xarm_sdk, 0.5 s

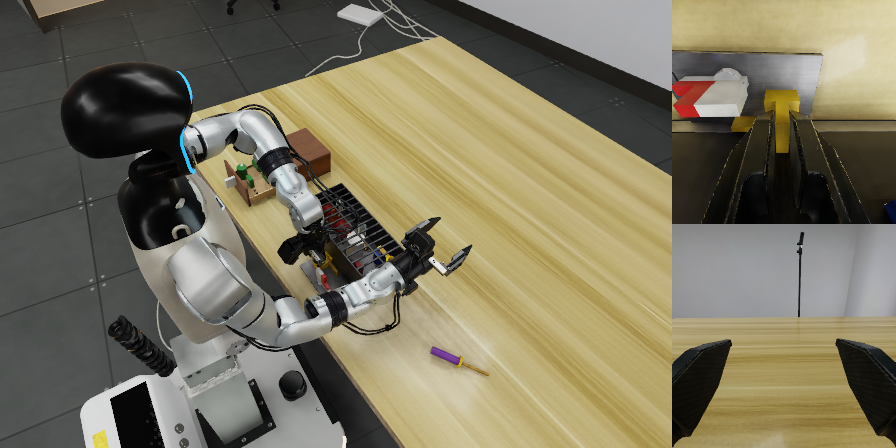R 437 -143 150, 98 9 17, 10 -100 -2, 78. L 230 10 34, 13 0 -99, -5 100 0, 8. Camera -16 -480 790, 33 56 -76, 86 -51 0
right.set_servo_cartesian([437.4, -143.2, 150.2, -5.2, -80.3, -169.3])
right.set_gripper_position(850)
left.set_servo_cartesian([229.8, 10.5, 33.5, -179.8, 7.4, -177.0])
left.set_gripper_position(86)

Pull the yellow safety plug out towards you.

right.set_servo_cartesian([437.4, -143.4, 150.3, -5.2, -80.3, -169.3])
left.set_servo_cartesian([213.5, 7.5, 37.9, -179.7, 7.4, -177.7])
left.set_gripper_position(0)
